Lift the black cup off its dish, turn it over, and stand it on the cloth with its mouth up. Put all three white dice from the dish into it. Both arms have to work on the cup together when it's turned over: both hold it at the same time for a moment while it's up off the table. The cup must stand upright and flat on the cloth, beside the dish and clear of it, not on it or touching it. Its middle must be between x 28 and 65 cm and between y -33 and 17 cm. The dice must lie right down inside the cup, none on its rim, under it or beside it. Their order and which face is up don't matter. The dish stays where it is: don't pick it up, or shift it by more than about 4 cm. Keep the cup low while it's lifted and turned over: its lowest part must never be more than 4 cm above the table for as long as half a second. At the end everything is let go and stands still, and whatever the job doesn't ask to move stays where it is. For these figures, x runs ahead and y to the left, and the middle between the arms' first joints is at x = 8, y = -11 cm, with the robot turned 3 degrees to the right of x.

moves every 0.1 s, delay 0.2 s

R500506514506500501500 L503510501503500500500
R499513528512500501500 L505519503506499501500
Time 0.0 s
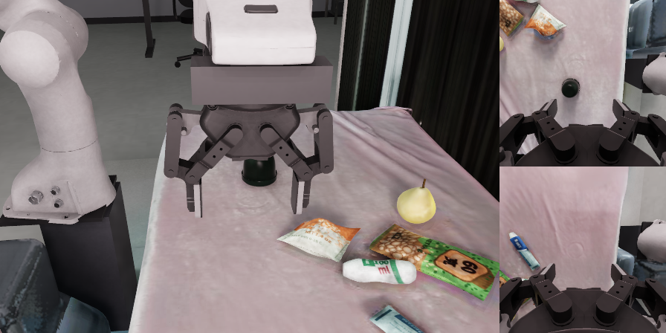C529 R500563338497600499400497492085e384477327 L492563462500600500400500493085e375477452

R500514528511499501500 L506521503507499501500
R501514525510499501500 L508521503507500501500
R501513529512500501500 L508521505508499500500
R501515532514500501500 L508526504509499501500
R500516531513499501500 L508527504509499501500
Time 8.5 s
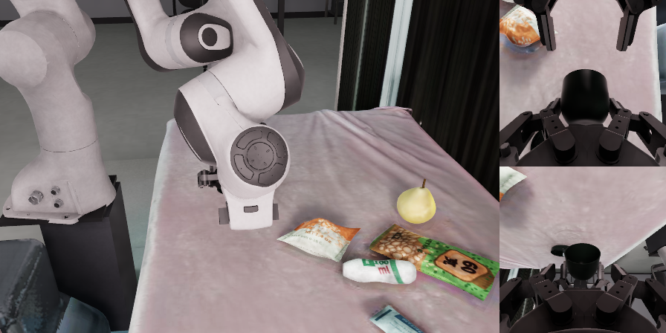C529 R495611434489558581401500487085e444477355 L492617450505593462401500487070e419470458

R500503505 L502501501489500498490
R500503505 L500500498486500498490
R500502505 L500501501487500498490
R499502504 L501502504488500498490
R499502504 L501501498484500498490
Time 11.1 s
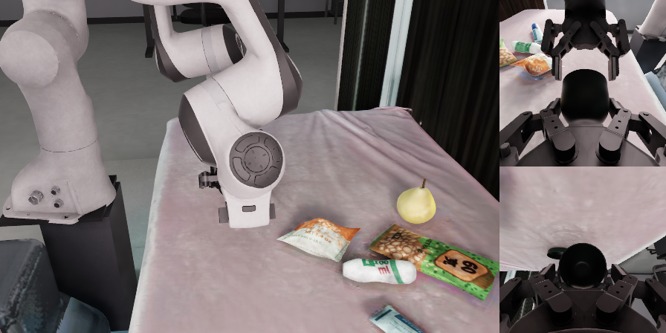C529 R494616443490558581401500487085e448481362 L493618450510557419401500487070e443477465

R500506506
R501505506
R500505507
R500504505
R501503502
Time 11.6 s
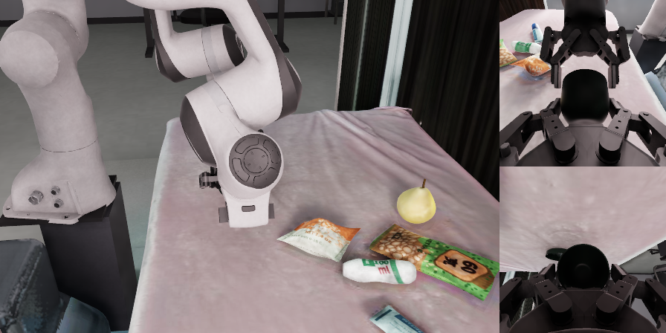C529 R494618445490558581401500487085e449482364 L493618450510557419401500487070e443477465

hold
hold
hold
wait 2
R500500501501500500460
R500500501501500500460
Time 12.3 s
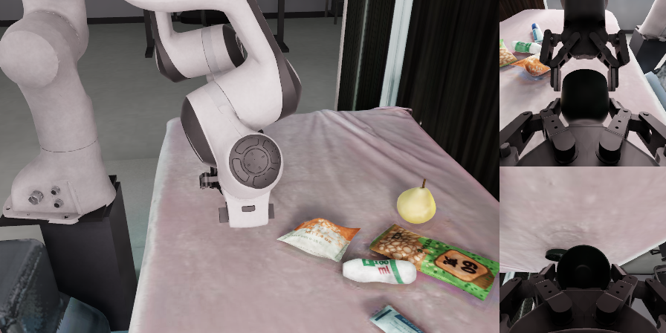C529 R494619446490558581401500487085e450483365 L493618450510557419401500487070e443477465

R500500500500500500460
R500501500500500500460
R500501500500500500460
R500501500500500500460
hold
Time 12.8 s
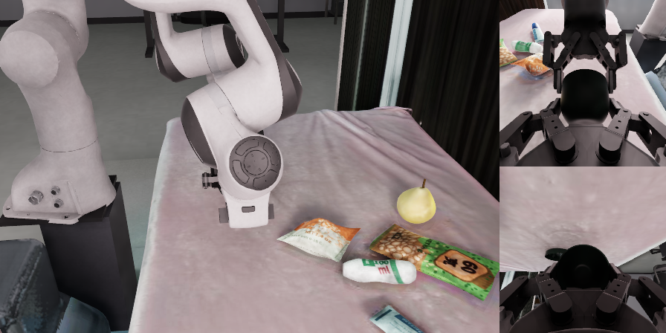C529 R494619446490557581401500487074e450483365 L493619450510557419401500487070e443477465

hold
L500499499500500500515
L500499499500500500515
L500496503500500500515
L500494509500500500509
R500498500 L500491516
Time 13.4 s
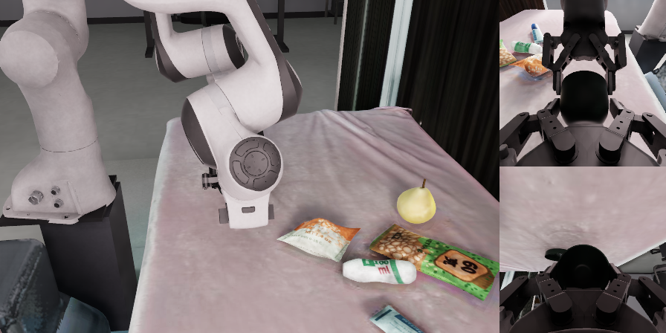C529 R494619446490557581401500487074e450483365 L493618449510557418401500488080e442477465

R500498500 L499489518
R500500499491500499490 L499487524
R499501499483500498490 L499484529
R498497502479500498490 L501487536503500500500
R497496503481500498490 L503491537505500501500
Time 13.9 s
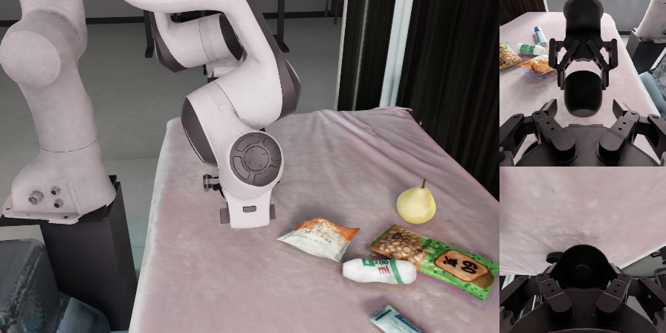C529 R495620445491563577401500487074e449483365 L492613457510557418401500488085e439475467

R501499497480500498490 L506496537506500501500
R501498498480500498490 L507499537506500501500
R499497501488500499490 L505501524504499501500
R499498500488500499490 L505502524504500501500
R503499496485500499490 L506501529505500500500
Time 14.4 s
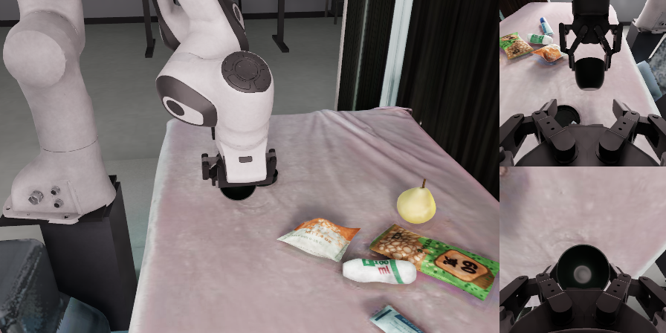C529 R494619447494586551401500487074e442482367 L494609475510563423401500487085e437475470

R501498499487500498490 L506501527504500500500
R497498503488501498490 L505500526503500501500
R501499498484501498490 L506502528505500501500
R502498498487500499490 L507501526505499500500
R500497503487500499490 L504500523503500500500
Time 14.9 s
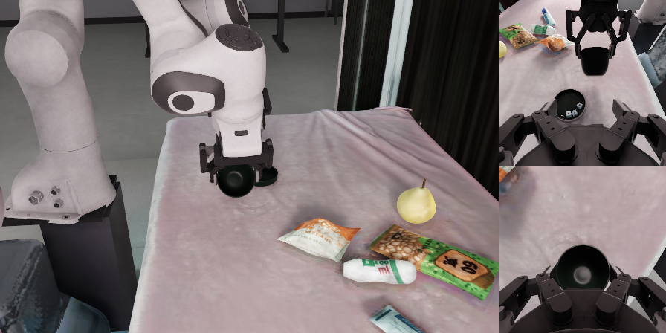C529 R494619446496595531401500487074e439482369 L496610486509567427401500488085e439477472

R502500499484500498490 L504502524504500501500
R502500500479501497490 L507501531505500501500
R500499505480501497490 L506500528504500501500
R502501500480500497490 L504500520
R504500501480500497490 L504501520503499500500
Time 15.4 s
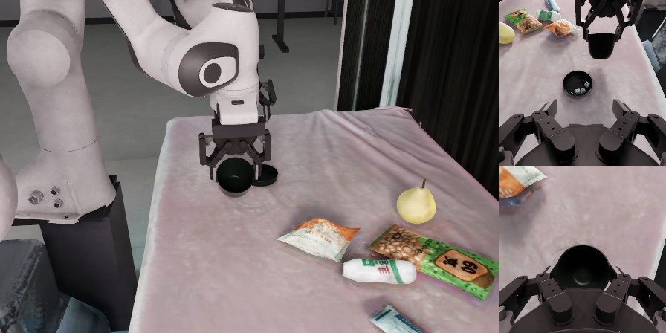C529 R493618447499600503401499487074e434484375 L499610498508572432401500488085e443479474

R501501503480501497490 L503501517
R501502503480501497490 L502501515503500500500
R503501502488500498490 L502501510
R502500502488500498490 L503501509
R502499499485500498490 L502501509
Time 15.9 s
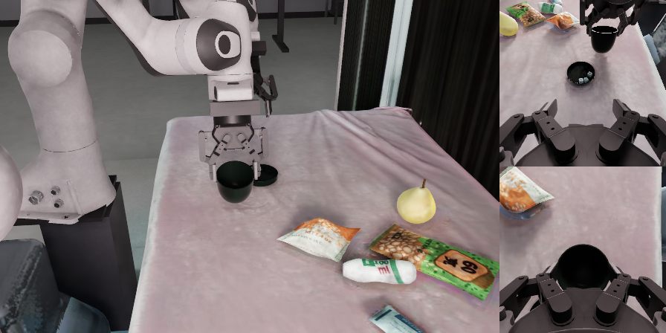C529 R494620448503595470401499487074e431493387 L500610505508575434401500488085e445480476

R501501503487500498490 L501501508
R500504507488500498490 L502500508502500500500
R502502500484501498490 L502500508
R503502501487501498490 L502500509
R501506505496500499490 L501501508
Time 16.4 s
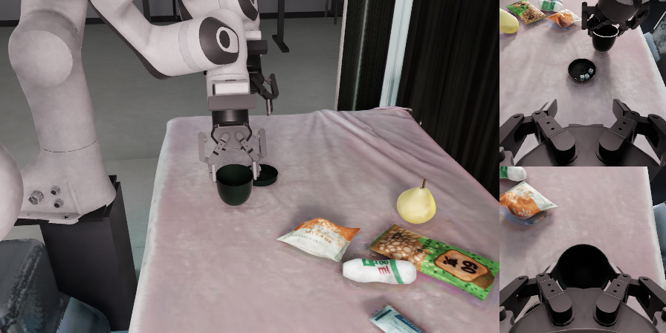C529 R493620448506586449401499487074e431503395 L501610508508575435401500488085e446481476

R501502498 L501501506
R501500497 L501501504
L501500503
L501501503
L501501503
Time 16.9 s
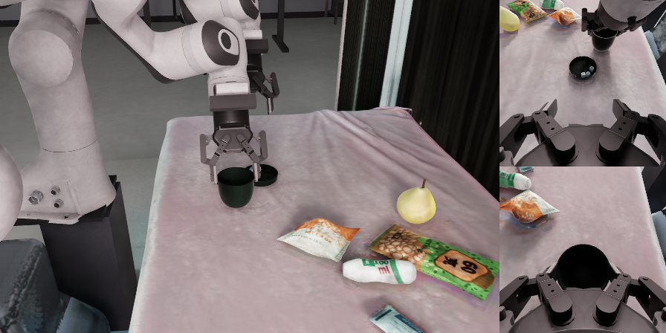C529 R494622449507582443401499487074e432509399 L501610509508576435401500488085e447481477

L501501503
L501501503
L501501503
L500500503
L500500501
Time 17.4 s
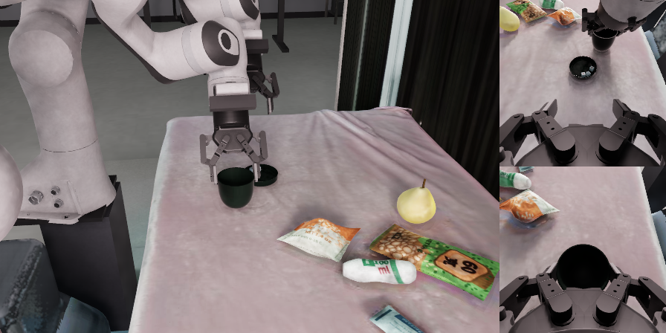C529 R494622449507582443401499487074e432509399 L501610510508576435401500488085e447481477

hold
hold
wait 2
R500499500500500500514 L500500501501500500470
R500499500500500500511 L500500500501500500470
R500491500500500500511 L500500499500500500473
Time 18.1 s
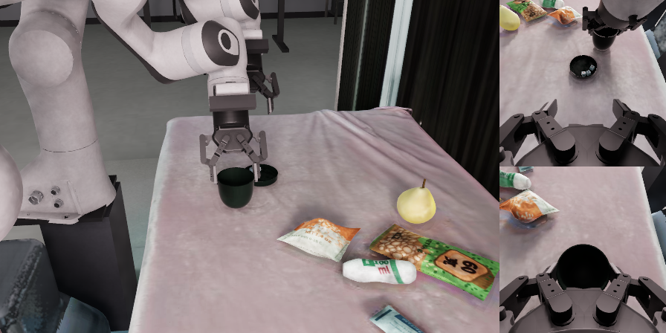C529 R494622449507582443401499487074e432508399 L501610510508576436401500488084e447481477

R500484500500500500506 L500499499500500500482
R500472495505501501500 L500501492504495504492
R501467490511501501500 L500503485507491508500
R501475489510500501500 L500503483507493506500
R501482482510499501500 L500503485506493506500
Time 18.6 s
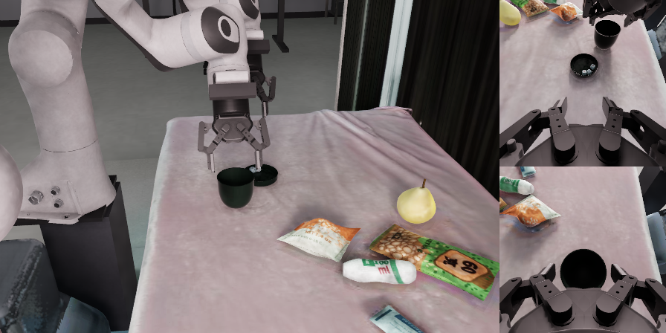C529 R494614449506585447401500488085e432503395 L502610509508579439402496483055e445480476

R501487479511499501500 L499503489507490507500
R502484475513500502500 L500502485507492506500
R503478472513500502500 L500502482508491506500
R504482474513499502500 L499504485508490507500
R502487475512499502500 L500504486507491506500
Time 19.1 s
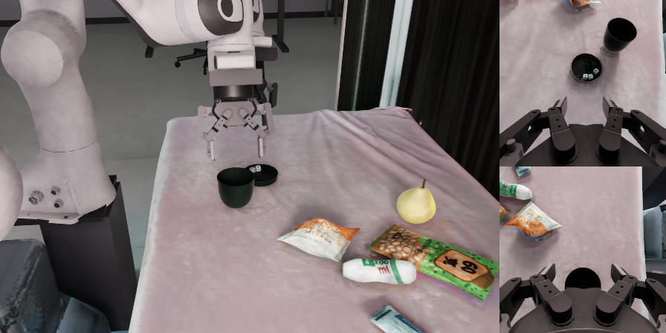C529 R495603439504594466401500488085e431484376 L502612501507586450406488468055e438476470

R503484473513500502500 L500503484507491505500
R504482474514500501500 L500503486508490505500
R502484475513500501500 L500502484508491505500
R503483473512500502500 L500503484507490505500
R503483474513500502500 L499504486508489505500
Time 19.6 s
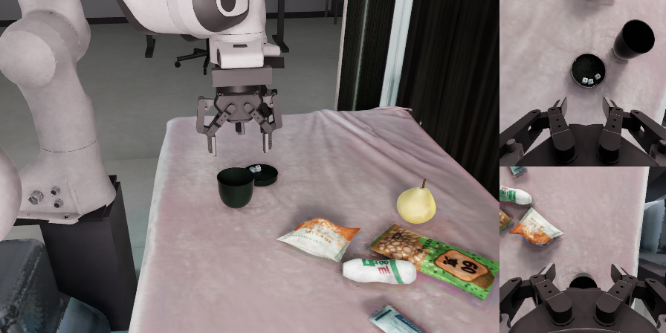C529 R497594427501599489401500488085e432473351 L502614493505593463415485450055e432473466

R503484475512500502500 L499503486507491504500
R502484473513499502500 L500503483508490504500
R503483475513499502500 L500504485508488504500
R503485478512500502500 L500505486508490503500
R502487478510500502500 L500505485508490502500
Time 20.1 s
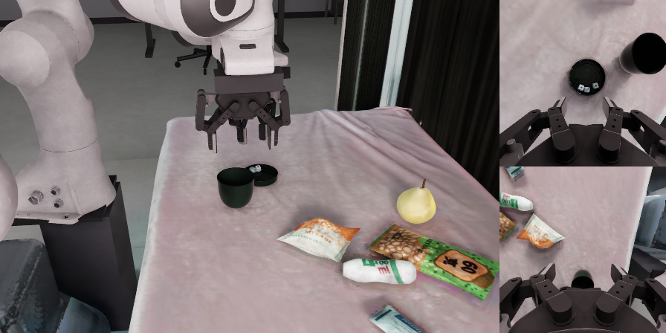C529 R498585414498599512401500487085e431470326 L502616486503597476427486433055e428472463

R502490485509500501500 L501505488508490502500
R502491486508500501500 L500505486507491502500
R501495490505500501500 L500504492504494502500
R500496493503500501500 L500504496504495501500
R500496495503500501500 L501504495504494501500
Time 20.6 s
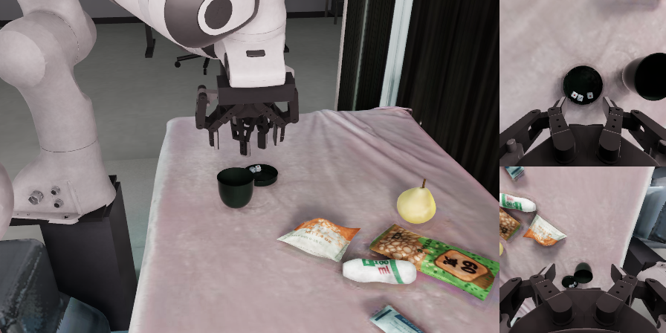C529 R500578404497596528401500488085e427473307 L503618479502599489440492420055e428471461

R501494493504500501500 L501505492505494501500
R501496491504500501500 L500505493504495501500
R500499496 L500503497502497501500
R500498497502500501500 L500503497502497501500
R501497496503500501500 L501504496503496501500
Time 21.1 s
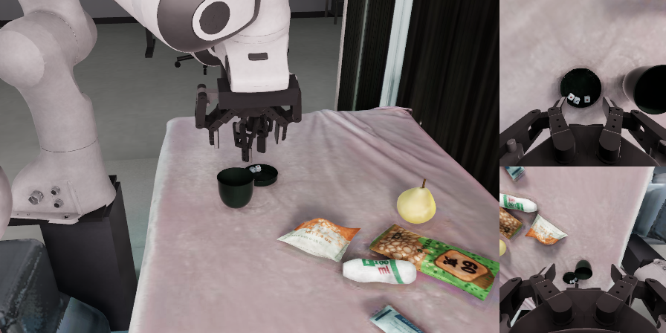C529 R500576401496594534401500488085e425475301 L503620476501600496448497415055e429472460

R501496493504500501500 L501505494504495501500
R501498494 L501504496503497500500
R500500498
hold
hold
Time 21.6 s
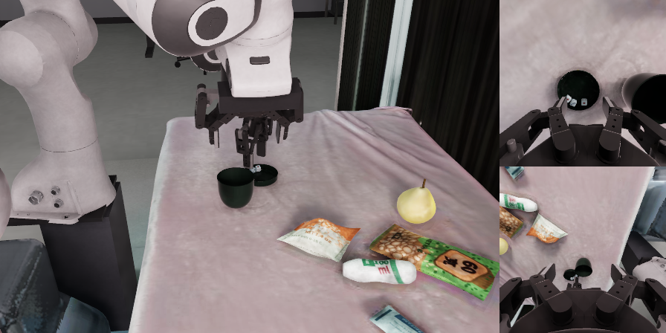C529 R500574399496593538401501488085e424476297 L503621474500600500453500412055e431472459

hold
hold
hold
hold
hold
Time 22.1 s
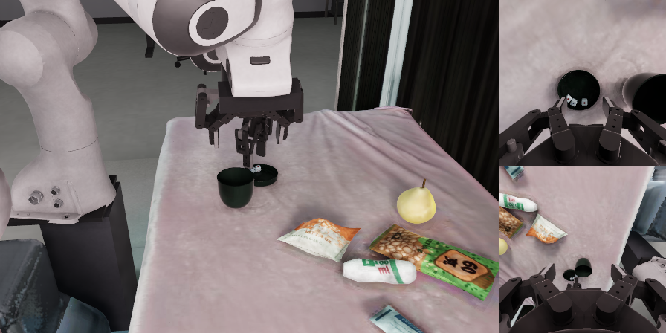C529 R500575399496593537401500488085e424476297 L503621474500600500453500412055e431472459

hold
L499504500500501500460
L499508500500502500460
L499511500500502500463
L500511500499502500473
L501509499499502500482
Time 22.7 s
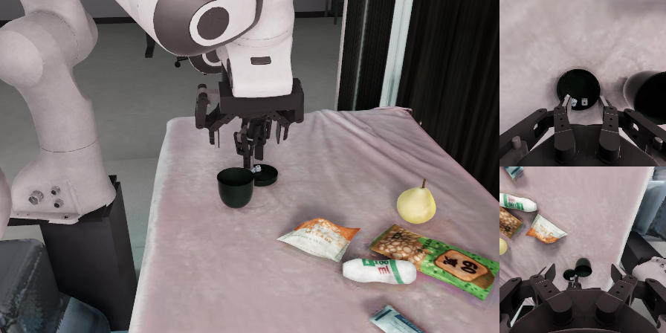C529 R500575399495593537401500488085e424476297 L503623475500600501451501413038e432472459

L501508500500501500491
L501507500
L501506500
L501505500
L501506500
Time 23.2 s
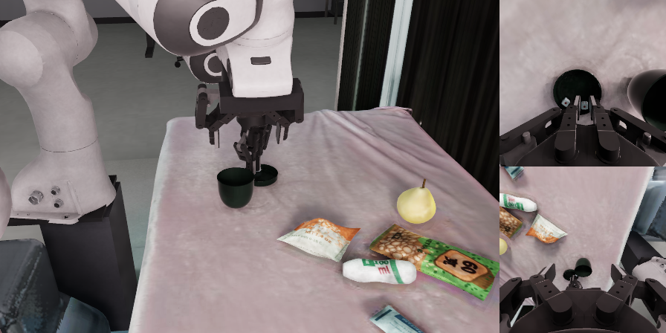C529 R500575399495593537401500488085e424476297 L502627475500600501450500414015e437474458

L501506500
L501505499
L499503501
L496501503
L496500504
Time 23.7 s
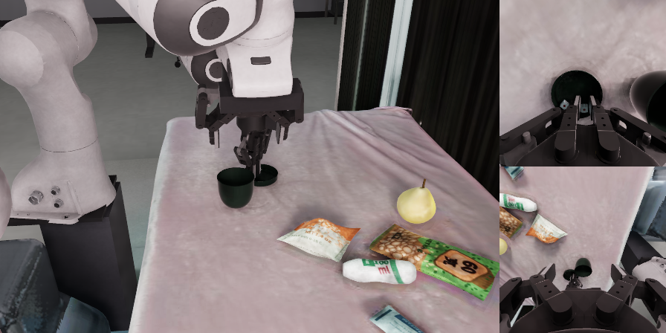C529 R500575399495593537401500488085e424476297 L502630474500600501450501414015e440475457

L498500501
hold
hold
hold
L500500499499501500485
L500500500499500500485
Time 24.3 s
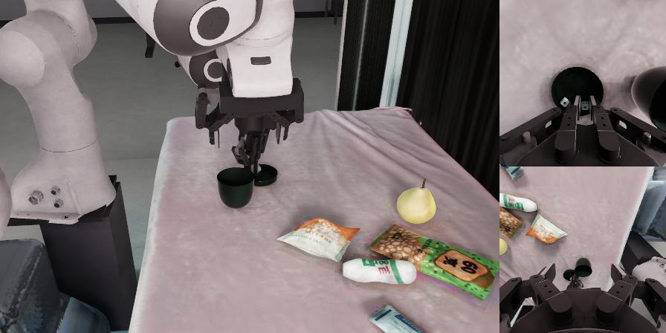C529 R500575399495593537401500488085e424476297 L501630475500600501450501414015e440475458

L500499500500500500488
L500499500500500500491
L500490499500500500491
L499480499500500500491
L496466492500508500491
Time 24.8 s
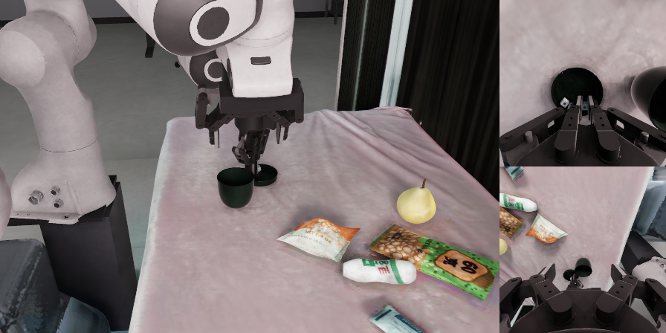C529 R500575399495593537401500488085e424476297 L501630475500600500449500414009e438474458

L494459486500516501491
L490463474500519501491
L489470467500519501491
L489486463500516500491
L492496470500512500491
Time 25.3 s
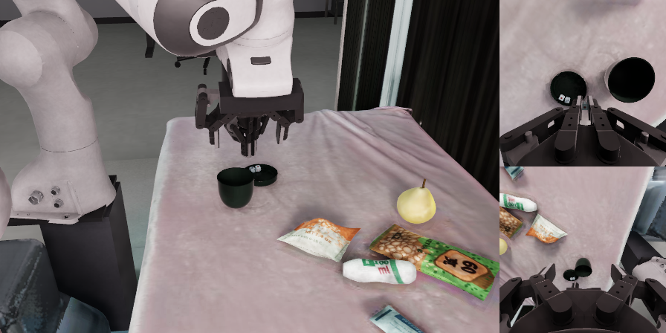C529 R500575399495593537401500488085e424476297 L499613468500600500431500428009e418470460

L494501478500509500491
L498500488500505500491
L498499489500504500491
L498500490500505500491
L496500487500505500491
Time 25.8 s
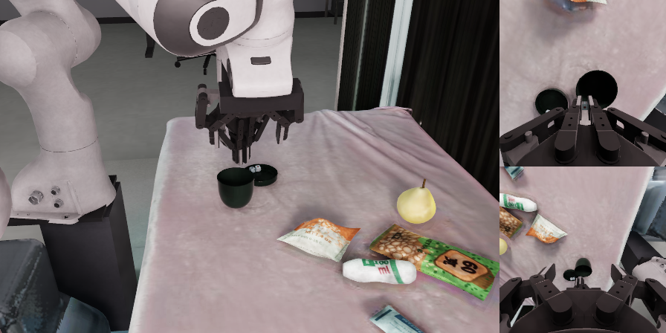C529 R500575399495593537401500488085e424476297 L496611455500600500419500441009e411469460

L497500490500504500491
L499500494
L499500494500502500491
L499500493500502500491
L499500492500503500491
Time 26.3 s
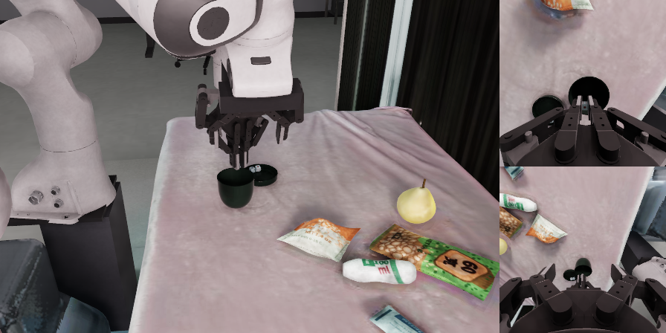C529 R500575399495593537401500488085e424476297 L495611451500600500415500447009e410469460

L499500493499503500491
L499500495
L499500498
hold
hold
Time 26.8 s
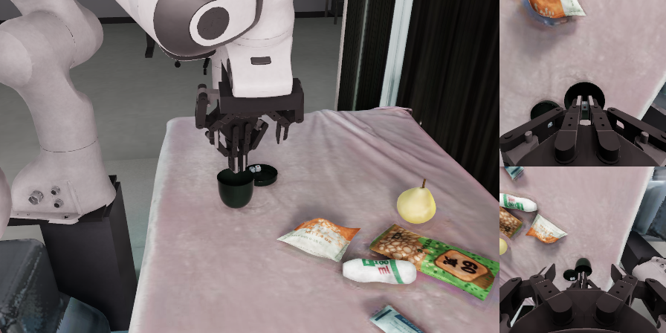C529 R500575399495593537401500488085e424476297 L494611448500600500413500451009e411469459

hold
L500509500
L500517500
L500517500
L501513500
L502509500
L501511500
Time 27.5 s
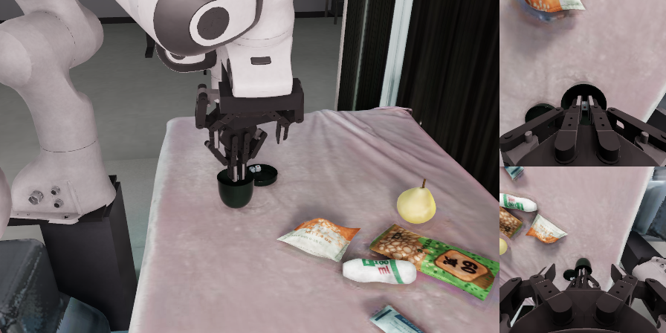C529 R500575399495593537401500488085e424476297 L494616448500600500413500451009e416469458

L501511499
L501505499
L501505500
L501507500
L501509500
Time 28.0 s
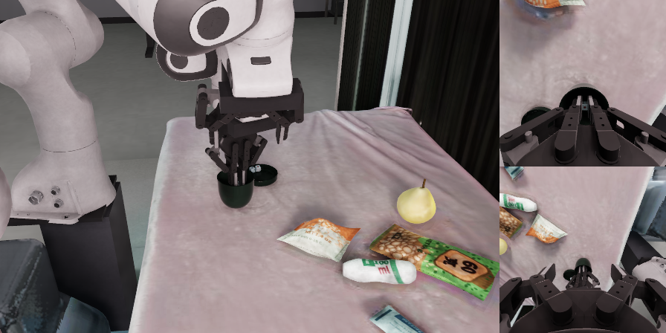C529 R500575399495593537401500488085e424476297 L494620448500600500413500451009e421470456

L501508500
L502503500
hold
hold
hold
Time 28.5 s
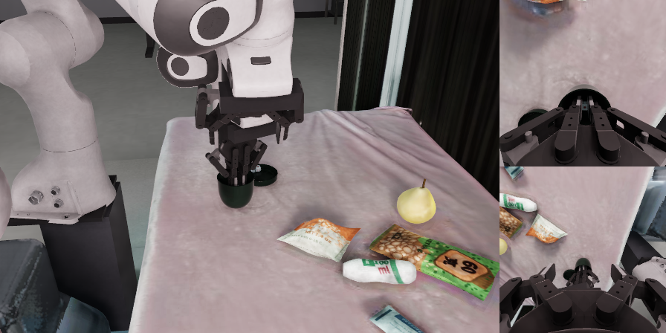C529 R500575399495593537401500488085e424476297 L494623448500600500413500451009e425471455

hold
L500501500500500500514
L500500500500500500506
L500499500500500500506
hold
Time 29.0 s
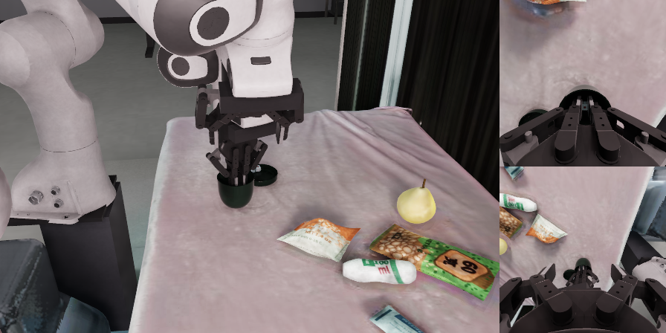C529 R500575399495593537401500488085e424476297 L494623448500600500413500451010e424470455

L500484500
L500470501
L502468515501501500500
L504480530501503500500
L505492533
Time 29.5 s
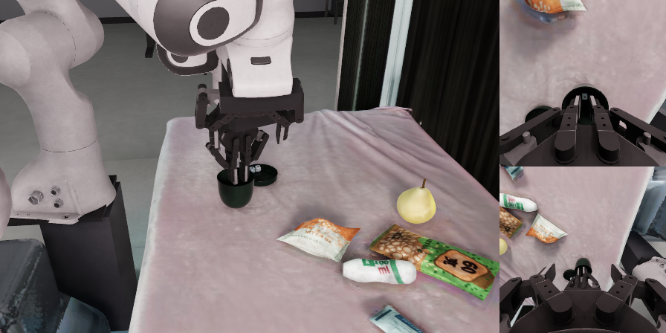C529 R500575399495593537401500488085e424476297 L495615448501600499413500451015e418470458

L506498531500502500500
L506501531500503501500
L507506537
L506504525
L507505519500502499500
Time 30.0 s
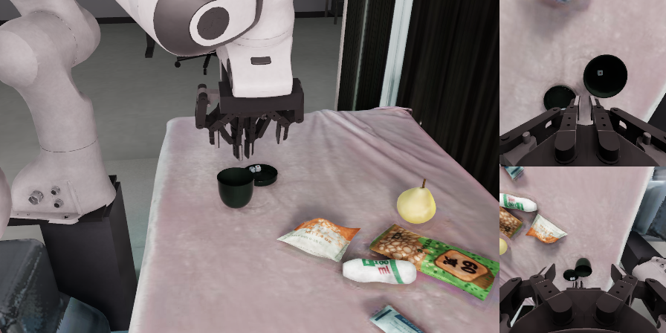C529 R500575399495593537401500488085e424476297 L497612465500600499411500455015e414469461

L506507518
L507509525500502500500
L504505515
L504502509
L503503510
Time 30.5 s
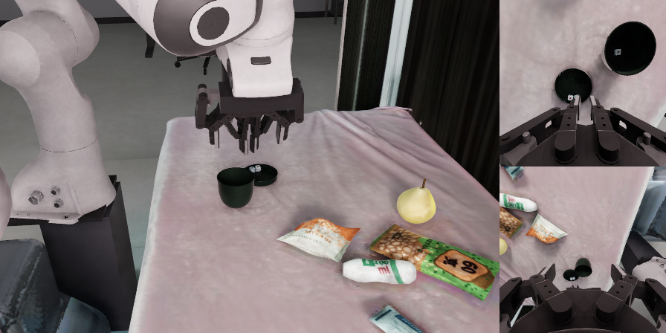C529 R500575399495593537401500488085e424476297 L500615476500600500409500458015e421470462

L504505513
L504504510501501500500
L502502505
L501501505
L502502508
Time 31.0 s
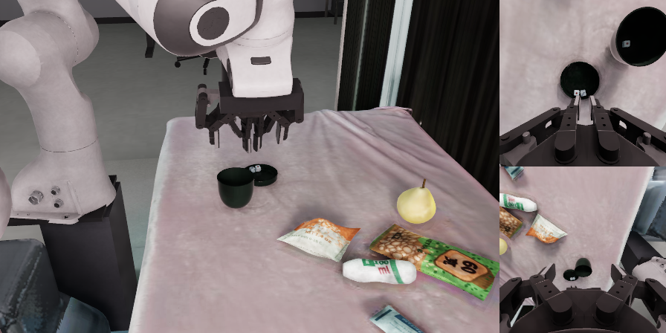C529 R500575399495593537401500488085e424476297 L502617480500600500409500458015e425471462

L502503508
L503503508500501499500
L502502505
L501501503
hold
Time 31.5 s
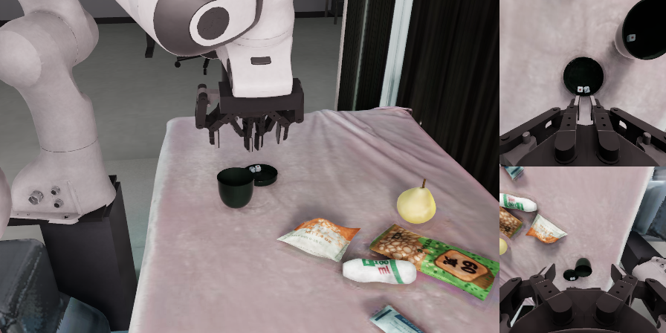C529 R500575399495593537401500488085e424476297 L502617483500600500409500459015e427471462

hold
hold
L502509495500499500517
L504517491500498500517
L504516492500498500514
L504512494500499500506
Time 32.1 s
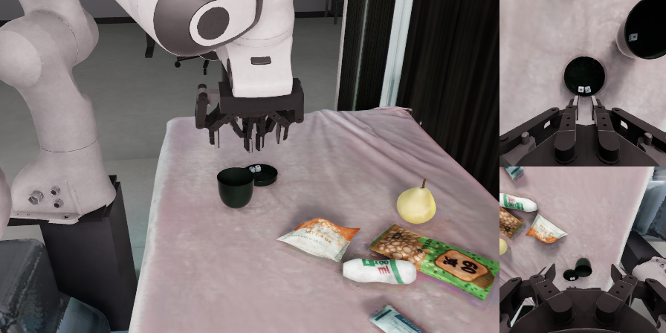C529 R500575399495593537401500488085e424476297 L503619483500600500409500458022e429472461

L503509496500499500500
L502510496
L502511497500499500500
L502508499
L501507500
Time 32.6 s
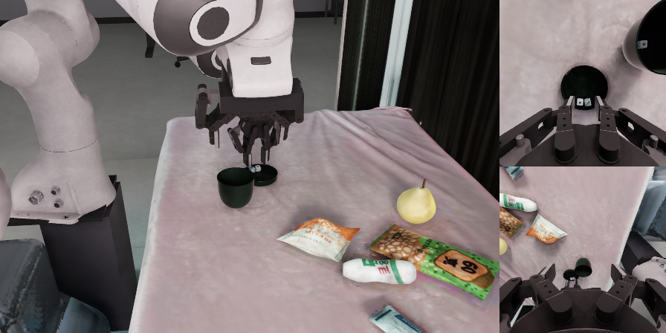C529 R500575399495593537401500488085e424476297 L504626480500600500410500457033e438474458

L500507500
L500505500
L500504501
L500504501
L500503502
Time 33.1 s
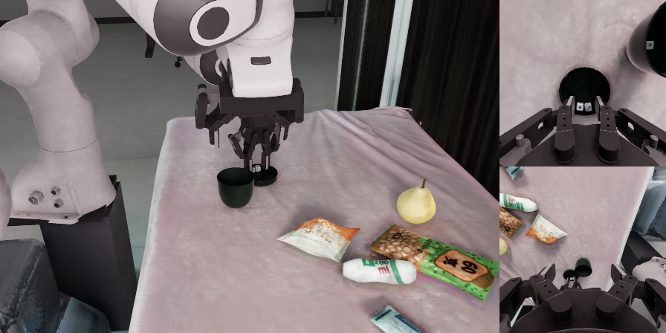C529 R500575399495593537401500488085e424476297 L504629480500600500410500456033e441476458

L499501503
L500500502
hold
hold
hold
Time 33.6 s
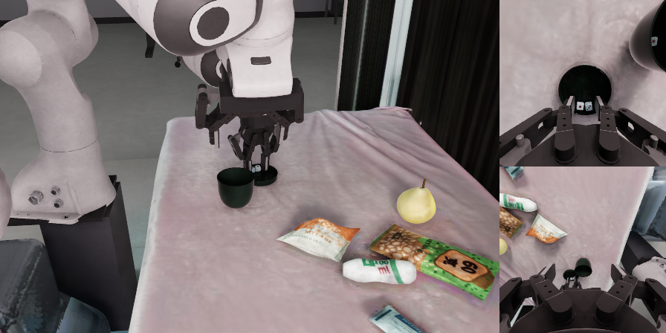C529 R500575399495593537401500488085e424476297 L504630480500600500410500456033e443476458

hold
L500500500500500500467
L500499500500500500467
L500499500500500500470
L500499500500500500480
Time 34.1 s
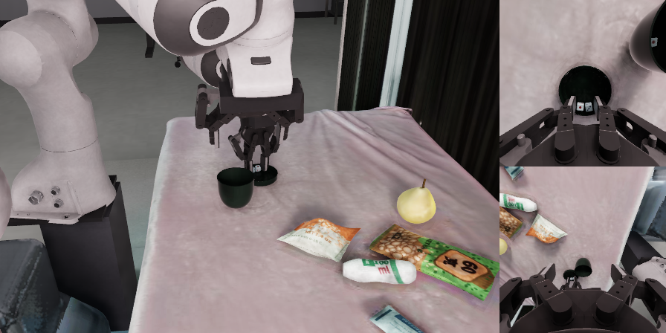C529 R500575399495593537401500488085e424476297 L504630480500600500410500456025e442476458

L499490500500500500482
L499480499500500500482
L494466489500500500482
L490460479
L485464465
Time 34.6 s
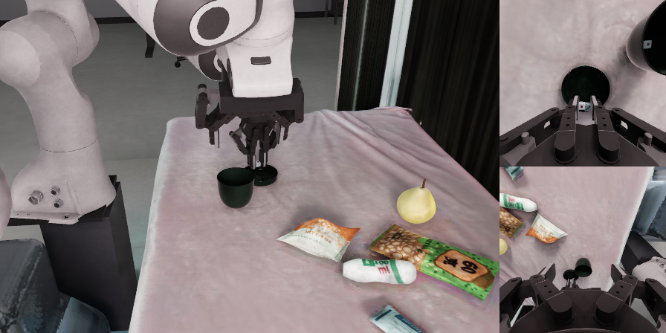C529 R500575399495593537401500488085e424476297 L504625480500600500410500456018e436474459

L483469459
L483484462
L487494470
L490501480
L495500488
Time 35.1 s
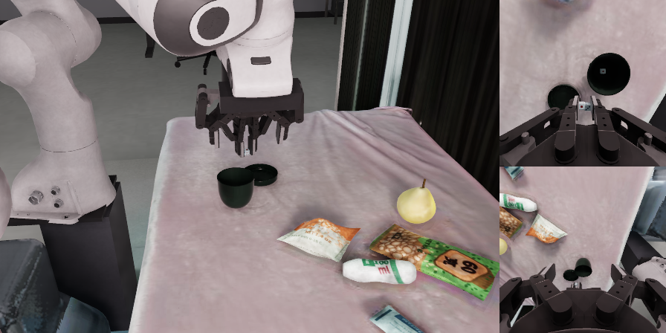C529 R500575399495593537401500488085e424476297 L498610463500600500410500456018e412469462

L496499489
L495500491
L494501488
L496500489
L497499494
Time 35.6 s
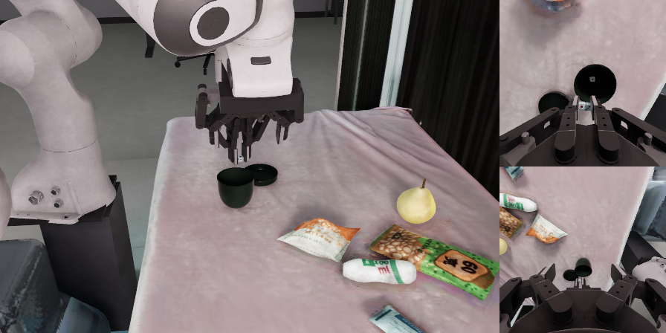C529 R500575399495593537401500488085e424476297 L495611456500600500410500456018e410469461

L497500494
L497500493
L497500492
L497500492
L497500495
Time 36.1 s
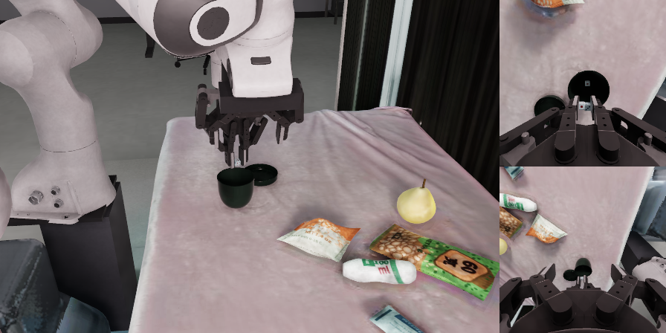C529 R500575399495593537401500488085e424476297 L493611453500600500410500456018e409469461

L498500497
hold
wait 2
L499508499
L499515499
L500516499
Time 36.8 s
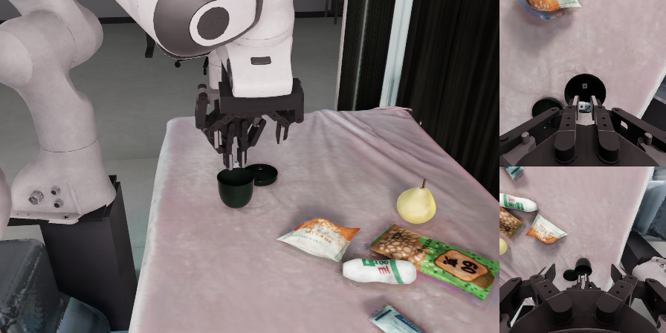C529 R500575399495593537401500488085e424476297 L493611451500600500410500456018e409469460

L502512500
L502509501
L501510501
L501510500
L501508499
